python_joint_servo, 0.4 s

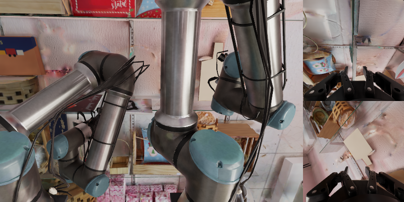R joints 31 -92 149 -223 -56 22, 468 -460 250, 89 -40 -21, 45 74 50, 62. L joints 53 -20 139 -298 -84 89, 478 67 9, 85 -52 -1, 2 1 100, 54. Camera -342 -67 418, 93 -5 -38, -4 -100 2
right.servo_j([0.542, -1.602, 2.600, -3.886, -0.976, 0.391])
right.gripper.move(0.062)
left.servo_j([0.919, -0.345, 2.418, -5.200, -1.470, 1.555])
left.gripper.move(0.054)

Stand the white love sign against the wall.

left.servo_j([0.925, -0.352, 2.395, -5.177, -1.475, 1.561])
